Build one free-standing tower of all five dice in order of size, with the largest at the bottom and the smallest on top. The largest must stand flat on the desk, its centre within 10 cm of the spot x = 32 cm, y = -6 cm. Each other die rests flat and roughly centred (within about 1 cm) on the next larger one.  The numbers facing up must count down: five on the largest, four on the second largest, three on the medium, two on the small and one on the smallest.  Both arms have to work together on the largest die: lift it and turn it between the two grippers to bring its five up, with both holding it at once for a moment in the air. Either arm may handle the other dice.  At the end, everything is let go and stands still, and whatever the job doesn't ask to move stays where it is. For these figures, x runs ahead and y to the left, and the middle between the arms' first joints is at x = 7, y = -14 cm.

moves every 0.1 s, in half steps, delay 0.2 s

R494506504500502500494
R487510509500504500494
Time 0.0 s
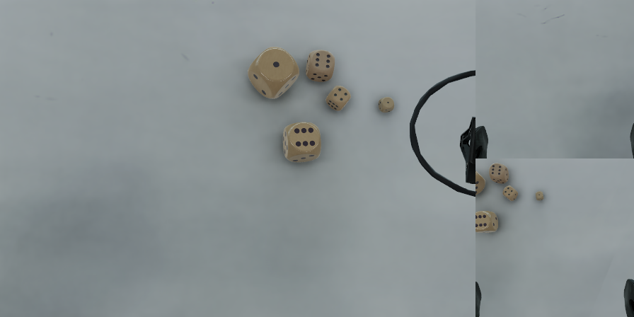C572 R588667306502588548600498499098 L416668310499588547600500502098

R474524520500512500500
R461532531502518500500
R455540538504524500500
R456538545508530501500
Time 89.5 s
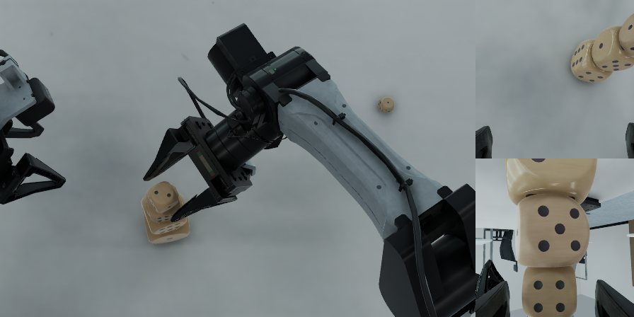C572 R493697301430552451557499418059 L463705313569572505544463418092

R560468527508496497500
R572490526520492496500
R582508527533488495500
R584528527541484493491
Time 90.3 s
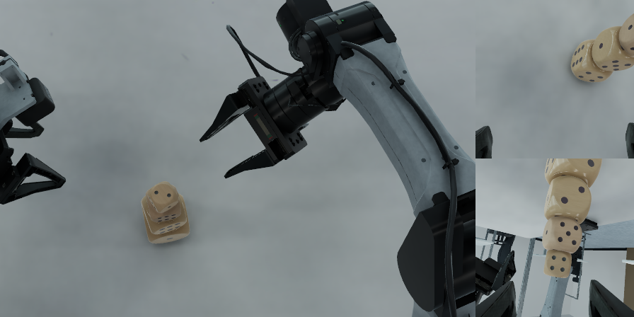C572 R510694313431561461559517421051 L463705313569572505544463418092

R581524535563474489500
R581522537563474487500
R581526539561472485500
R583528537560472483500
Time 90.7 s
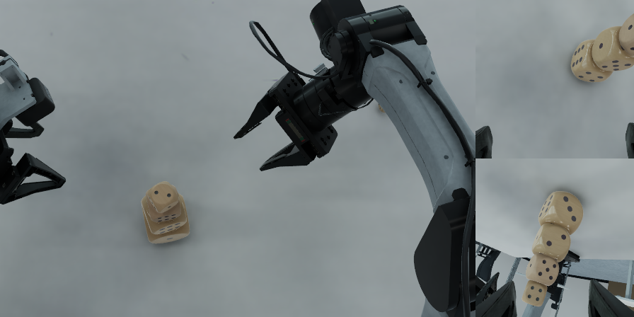C572 R522701317437572471567531433050 L463705313569572505544463418092

R583528539560472481500
R583526541558472479500
R583524543558470477500
R583524545556470474500
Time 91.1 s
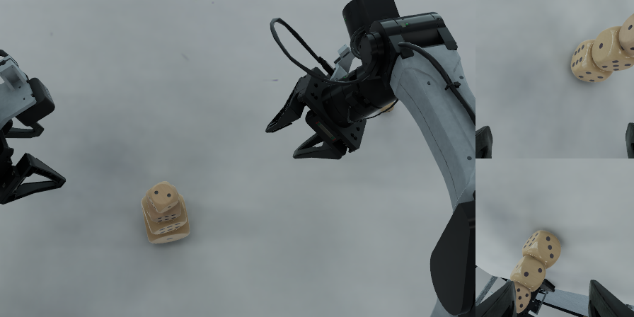C572 R533707321445581483576541449050 L463705313569572505544463418092

R585524545554470472500
R584522547551470470500
R584520547551470468500
R586520547549470466500
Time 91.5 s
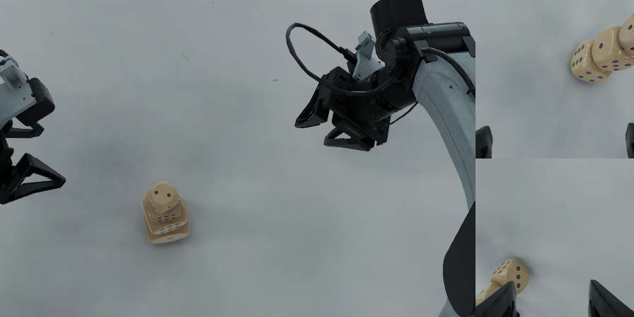C572 R545714326454589495585542468050 L463705313569572505544463418092

R586522547545470464500
R588518549543470463500
R588518551543470461500
R586520549537472461500
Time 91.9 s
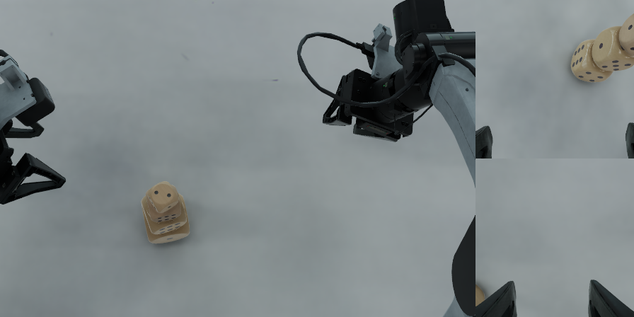C572 R556720331467594506593534486050 L463705313569572505544463418092

R579518545533474461500
R565512539529478466500
R556512533523482470500
R550512526516486473500
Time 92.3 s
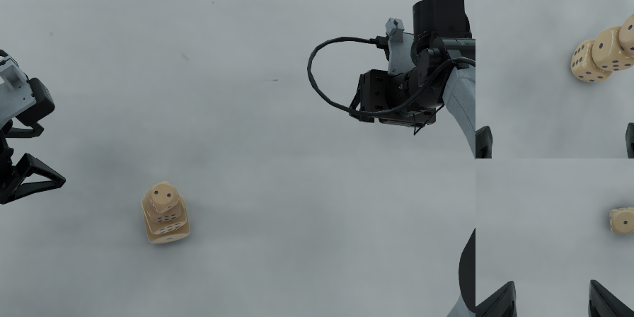C572 R567725337480596518598520502050 L463705313569572505544463418092

R546510526514488477500
R541514519512490481500
R537516517509492483500
R531518513507494485500
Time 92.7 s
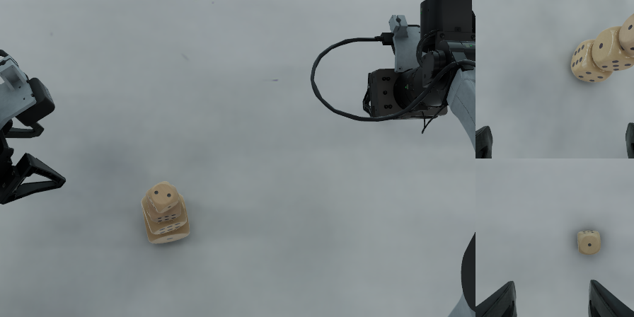C572 R573726341488596524599510510050 L463705313569572505544463418092

R529518510505494484500
R529518510505494484500
R529518510503496484500
R526516506503498488500
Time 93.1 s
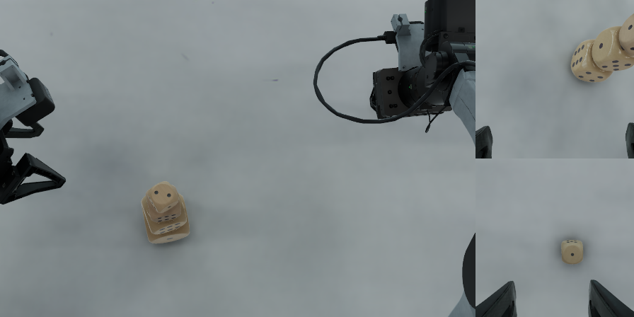C572 R576727342492596527599505514050 L463705313569572505544463418092

R522512504503498490500
R518510503503500492500
R516508501502500494500
R514508501500500494500
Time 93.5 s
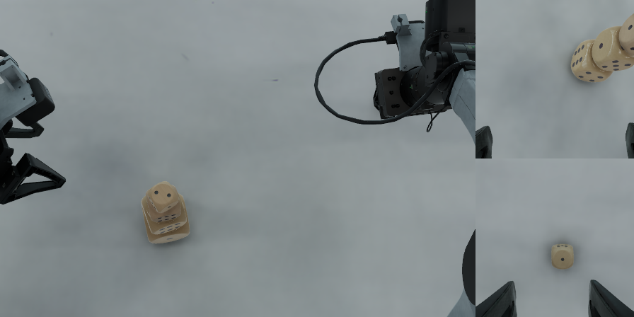C572 R578729343494596527599502516050 L463705313569572505544463418092

R512508499500500494500
R510506501
R508506501
R504504500
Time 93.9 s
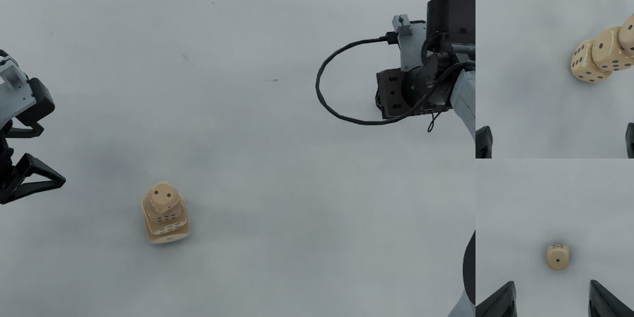C572 R579729343495596528599500516050 L463705313569572505544463418092

hold
hold
hold
hold
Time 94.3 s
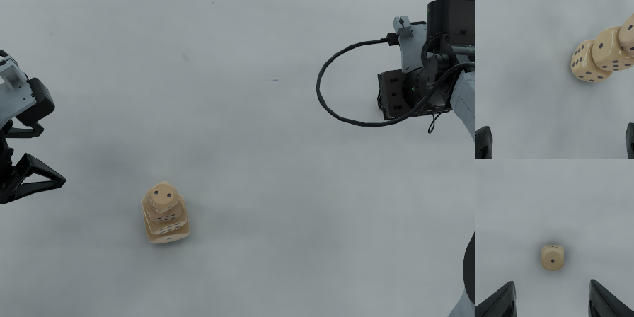C572 R579730343497596528599499516050 L463705313569572505544463418092

R500510502
R500522506
R499534508
R499536508
R499526508
R499518512
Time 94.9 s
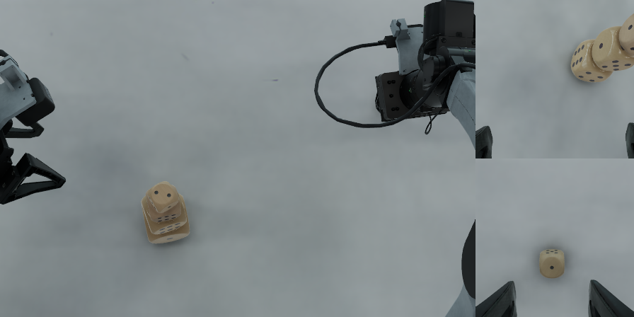C572 R579734344497596527599499516050 L463705313569572505544463418092

R499514512
R499514510
R498514506
R498514506
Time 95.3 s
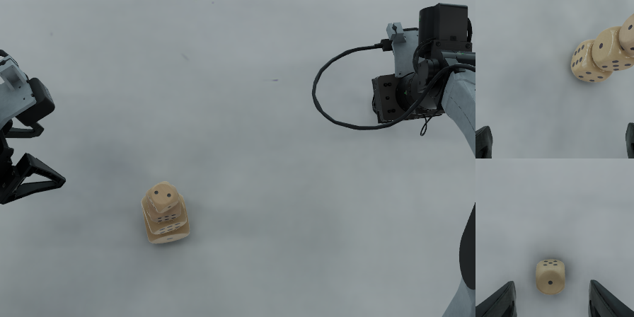C572 R579737345497596527599499516050 L463705313569572505544463418092

R497514508
R498512506
R498510504
R498506504
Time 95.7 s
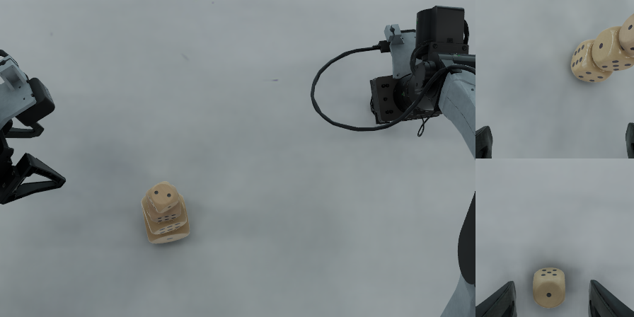C572 R580740345497596528599499516050 L463705313569572505544463418092

R498502504
hold
hold
hold
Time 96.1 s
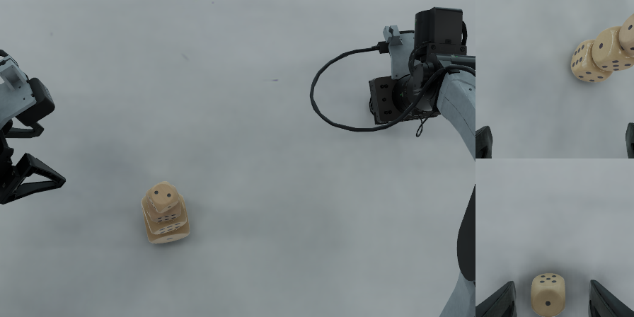C572 R580741346497596528599499516050 L463705313569572505544463418092

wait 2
R498500502500500500460
R498500502500500500460
R498498502500500500469
R500498502500500500481
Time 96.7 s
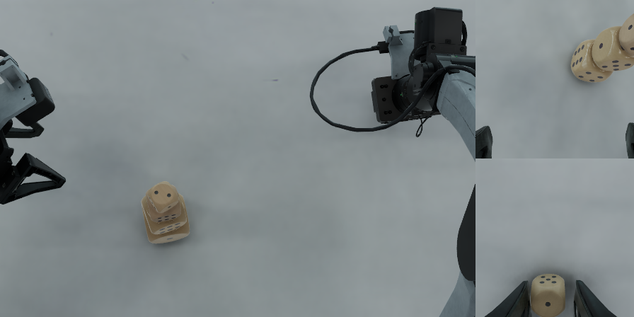C572 R580741346497596528599499516025 L463705313569572505544463418092

R500498502500502500482
R500498502500502500482
R500490502
R502480500
R500462498
R498446498500500500490
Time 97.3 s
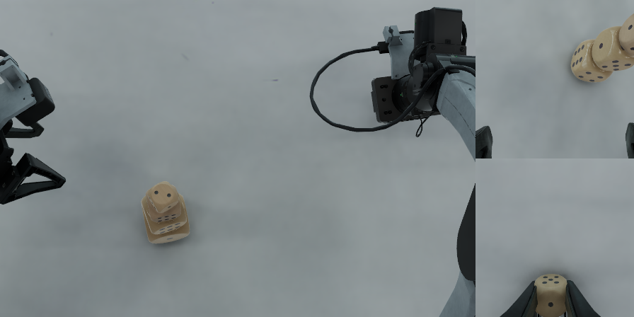C572 R580741346497596527599499516019 L463705313569572505544463418092

R485428493502496500490
R473412486504492500490
R458402477506488500490
R446392474508486501490
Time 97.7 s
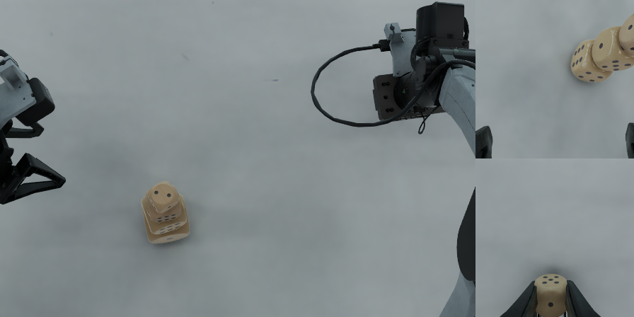C572 R579738345497597524599499516019 L463705313569572505544463418092

R440394471508484501490
R440400467506484500490
R443406463504484500490
R443408461504484500490
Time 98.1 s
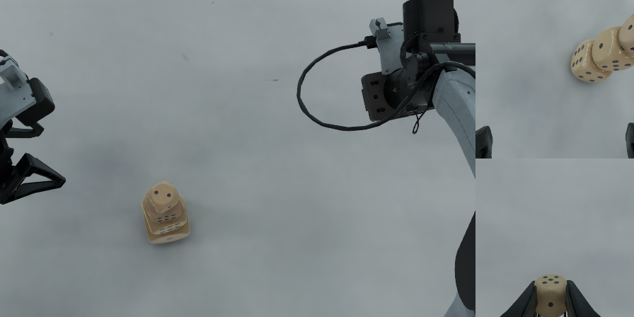C572 R571727341495597525597499524019 L463705313569572505544463418092

R443410459504484500490
R441410459506484500490
R441412457506484500490
R441412455506484502490
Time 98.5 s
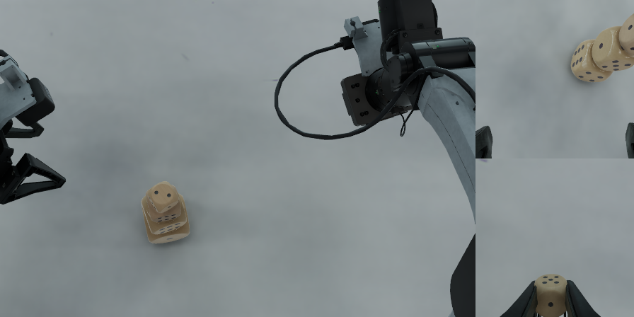C572 R562718336492597524594499534019 L463705313569572505544463418092

R441414455504486502490
R442416453504486502490
R440420453504486502490
R440424449504486502490
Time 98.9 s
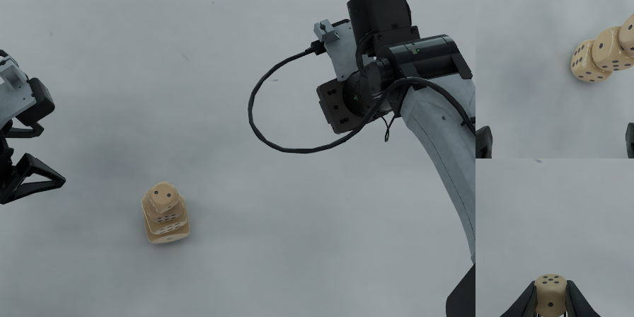C572 R552709331490597524590499544019 L463705313569572505544463418092

R440426447504486502490
R442426447506486502490
R442428447506486502490
R440430447506484502490
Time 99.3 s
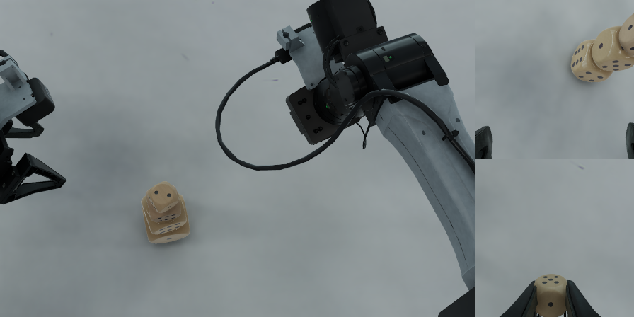C572 R541702325487597522585499553019 L463705313569572505544463418092

R440434449504484502490
R440438447504484502490
R440446447502486502490
R440456447500486500490
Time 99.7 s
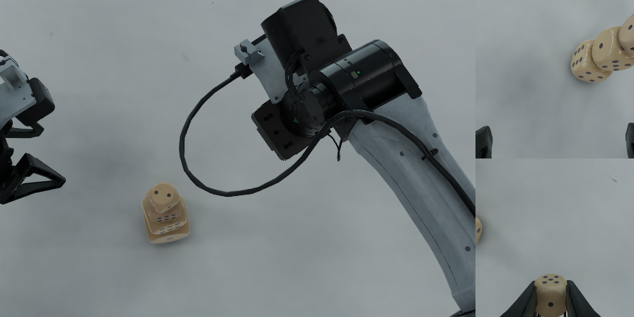C572 R529695318484596521578499562019 L463705313569572505544463418092

R438464449500484500490
R436472451498484500490
R436480451498484498490
R436482451498484498490
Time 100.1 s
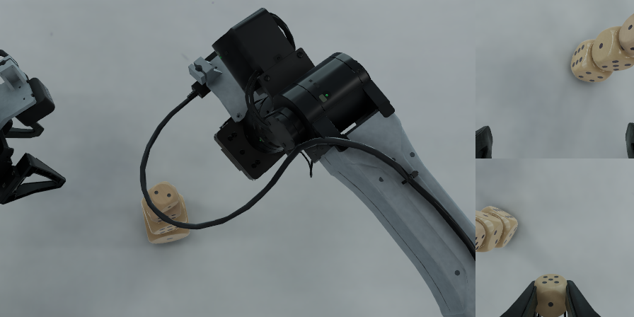C572 R518688310480596521570499571019 L463705313569572505544463418092

R436482451500484500490
R441484455500486500490
R460486469500492500490
R468490475500494500490
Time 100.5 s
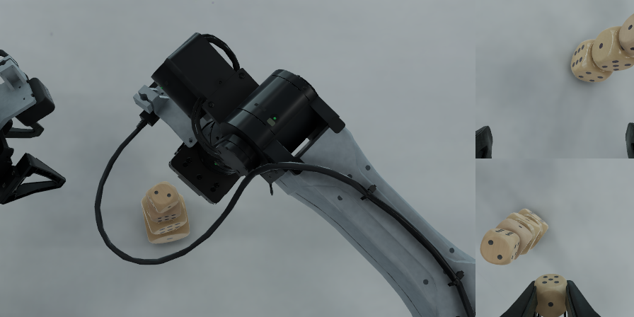C572 R506686303478596518561499579019 L463705313569572505544463418092

R472494478500494498490
R472494478500494500490
R478492480
R487500485500498500490
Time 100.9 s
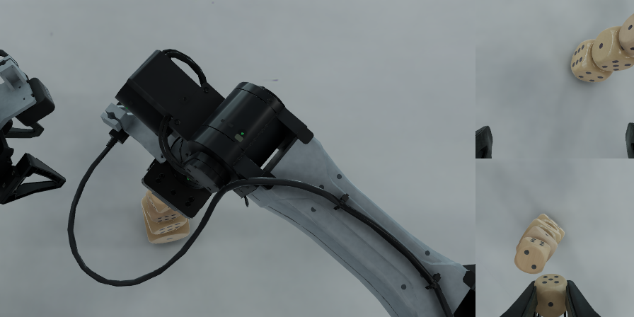C572 R500686299478596517557499582019 L463705313569572505544463418092

R495504492
R495508494
R495512494500500500490
R496514494
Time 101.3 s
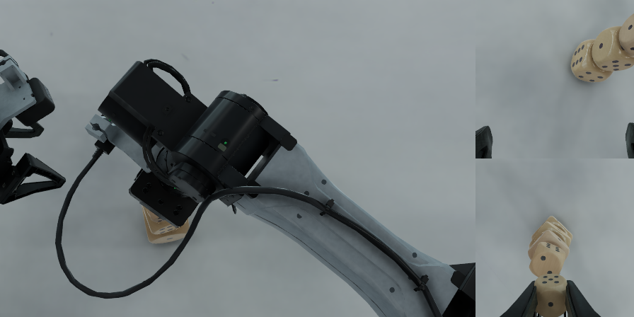C572 R497687298478596516555499584019 L463705313569572505544463418092

R496514496
R498514496
R498504498
R498496498
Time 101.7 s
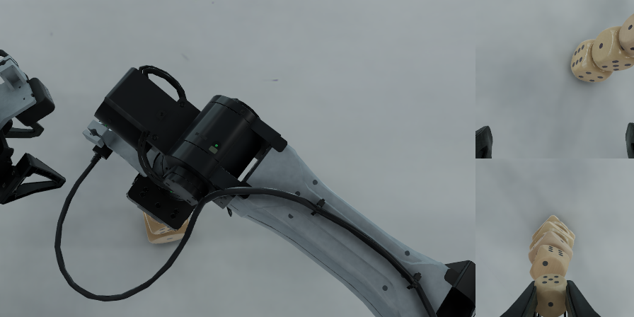C572 R497690297479597515554499584019 L463705313569572505544463418092

R500490496504500504490
R500490496
R502490494
R502486496
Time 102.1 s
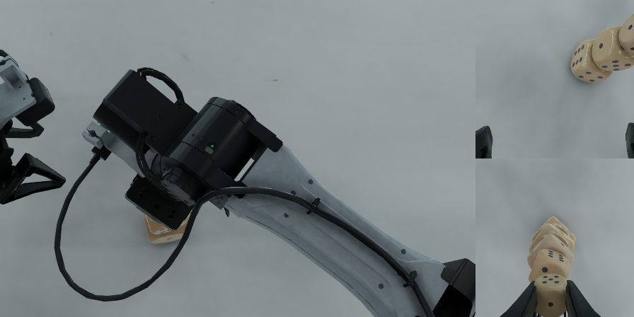C572 R496692297479597515554499584019 L463705313569572505544463418092

R502486496
R504484498
R502486498
R502492498
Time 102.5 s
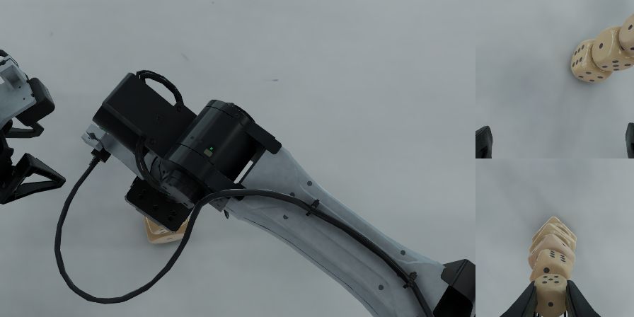C572 R496692297479597515554499584019 L463705313569572505544463418092

hold
hold
hold
hold
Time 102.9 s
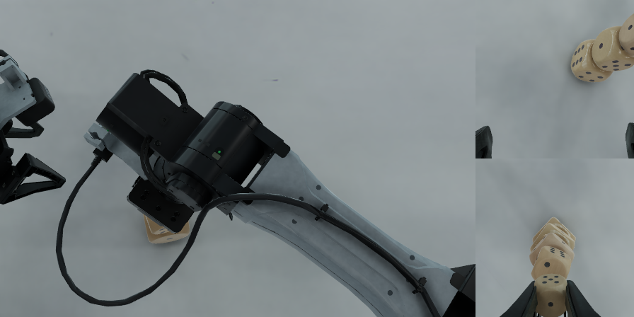C572 R496690297477596516554499584019 L463705313569572505544463418092

R500508500
R498514500500500502490
R498520500
R496516502
R494506504
R494504505504500506490
R494504504
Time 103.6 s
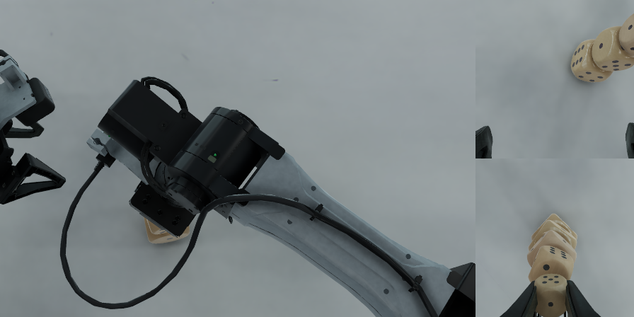C572 R497694296479597515554499584019 L463705313569572505544463418092

R496504502
R494502504
R496500504
R496500502
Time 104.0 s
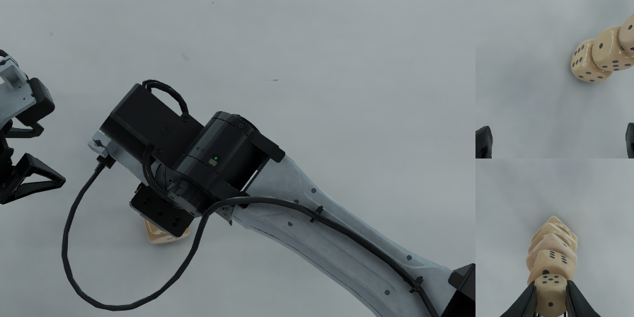C572 R497696296477596516554499584019 L463705313569572505544463418092

hold
hold
hold
R498502500
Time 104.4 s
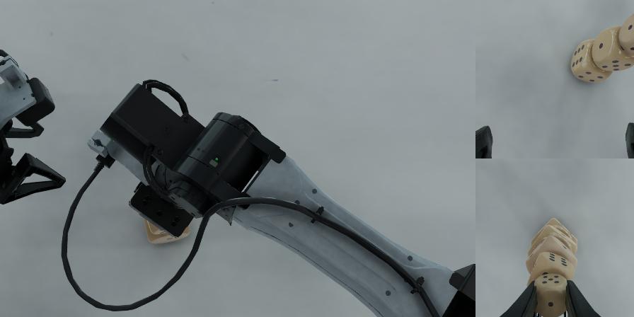C572 R496696297477596517554499584019 L463705313569572505544463418092

R498504500
R498504500
R500504500
R500504500498500498532
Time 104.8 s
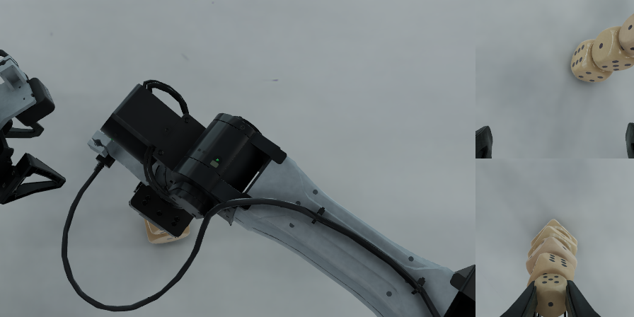C572 R496696297476596517554499584019 L463705313569572505544463418092

R500504500498500498532
R500504500498500498525
R500504500
hold
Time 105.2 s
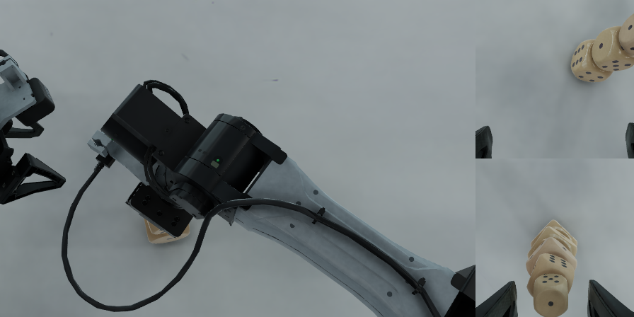C572 R496696297476596517555499584049 L463705313569572505544463418092

hold
R502494500
R502486498
R506466498
R510456497
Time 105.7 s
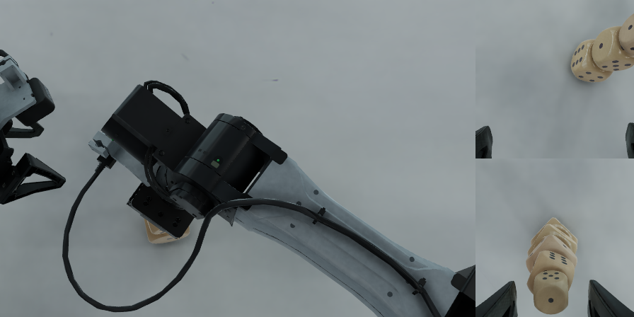C572 R497695296477596517554499584049 L463705313569572505544463418092

R524448502500504498500
R538450507498508496500
R557462519496514496500
R572468530496520496500
